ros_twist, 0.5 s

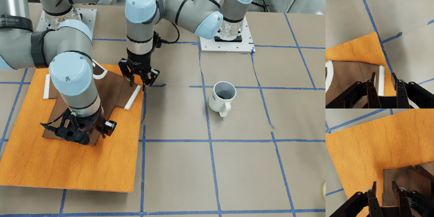R 569 -145 112, 0 0 -100, -31 -95 0, 43. L 386 -25 107, 11 -4 -99, 38 93 0, 43. Camera 869 5 799, -49 7 -87, 2 100 7

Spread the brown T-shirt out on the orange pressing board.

right_twist: {linear: {x: -0.001, y: -0.003, z: -0.008}, angular: {x: 0.00, y: 0.00, z: 0.00}}
right_gripper: {position: 0.043}
left_twist: {linear: {x: 0.001, y: -0.001, z: -0.008}, angular: {x: 0.00, y: 0.00, z: 0.00}}
left_gripper: {position: 0.043}
